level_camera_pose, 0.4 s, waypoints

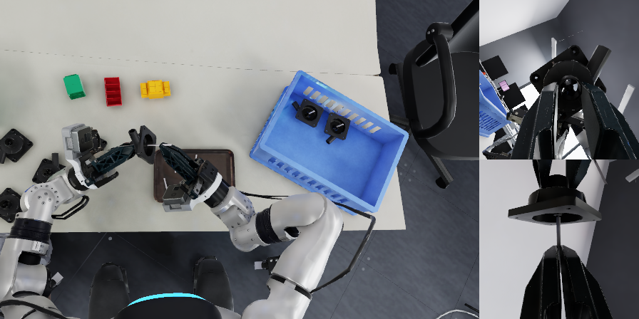R -3 655 155, -75 -34 57, -29 -61 -74, 2. L -61 674 160, 76 -55 36, -36 -81 -47, 17. Camera 860, 18 96 21, 98 -18 0
R499664289425466557471439426002 L485669290576445536464419453017

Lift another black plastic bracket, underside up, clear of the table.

R498665289425467558471438427000 L485669290576445536464419453000
